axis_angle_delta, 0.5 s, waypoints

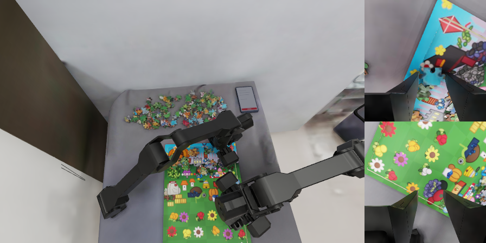R -47 -116 114, -3 12 -99, 88 47 3, 36. L 185 -106 16, -1 4 -100, -93 -36 -1, 34. Camera -97 47 847, 46 -2 -89, -8 -100 -2

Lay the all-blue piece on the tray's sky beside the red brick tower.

right position: 0.0 0.0 0.0; rotation: 0.79 0.48 -0.37 0.1
left position: -0.2 -0.1 0.1; rotation: 0.27 0.95 -0.14 0.3; gripper: 4.7
